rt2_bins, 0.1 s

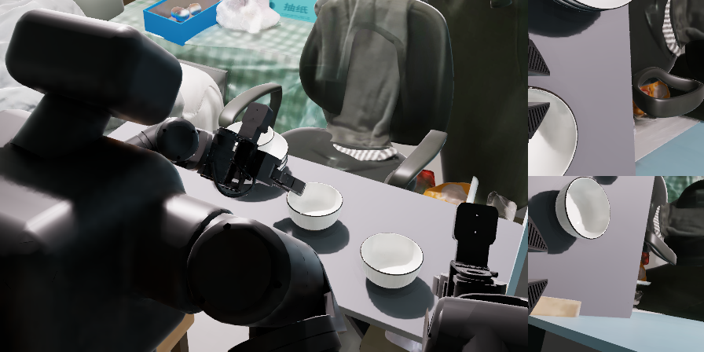R 396 -356 181, 78 19 -60, 26 -97 3, 25. L 641 42 64, 68 -23 -70, -19 -97 13, 25. Camera -361 -437 883, 71 39 -58, 48 -88 0

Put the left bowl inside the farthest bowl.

0 128 128 128 128 128 128 193 128 128 128 128 128 128 203
